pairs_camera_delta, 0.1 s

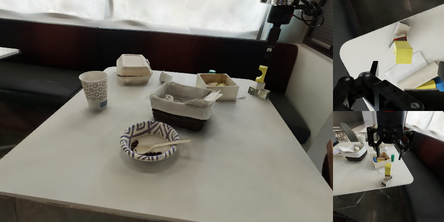R 388 -214 750, -5 85 52, -47 44 -77, 88. Camera 358, 5 -85 -52

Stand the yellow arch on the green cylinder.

position x=-1 y=-1 z=+3 rotation rx=+0.2 ry=-0.2 rz=+0.2
